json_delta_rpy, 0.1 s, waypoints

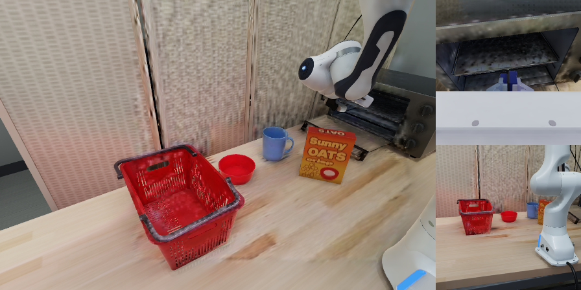R 432 -409 182, -18 -87 -45, -97 22 -5, 0. Camera 6 478 502, 72 -45 -53, -54 -84 -2

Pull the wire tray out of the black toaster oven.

{"arm": {"position": {"x": 1.2, "y": -72.1, "z": -20.0}, "rotation": {"roll": -0.5, "pitch": 1.6, "yaw": 2.8}}}
